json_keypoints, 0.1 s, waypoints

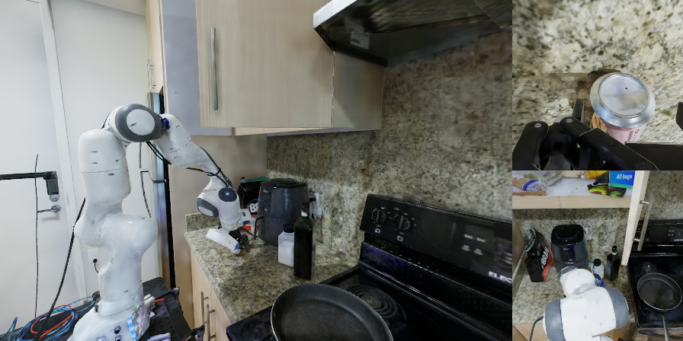R 456 68 62, 32 42 -85, -44 86 26, 88. Camera -45 -742 539, 62 78 -13, 78 -62 -1
{"arm": {"points": [418.6, 17.5, 163.9, 480.1, 21.2, 47.6, 432.7, 114.0, 75.6]}}

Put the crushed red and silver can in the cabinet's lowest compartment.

{"arm": {"points": [429.9, 21.7, 153.7, 491.3, 25.5, 37.4, 443.2, 118.0, 65.0]}}
